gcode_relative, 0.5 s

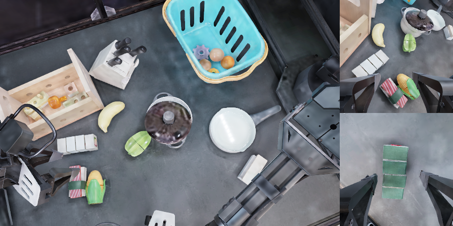R -187 78 45, 16 25 -96, 83 -55 -1, 64. L 34 186 105, 9 -68 -73, -80 -49 35, 60. Camera -97 -1 704, 25 -10 -96, -35 -94 1

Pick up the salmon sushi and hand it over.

T1 G91 G1 X0.0 Y0.0 Z0.0 A-0.1 B-0.1 C0.0 S63.8
T2 G91 G1 X0.0 Y5.3 Z-11.8 A14.4 B8.9 C11.2 S58.6
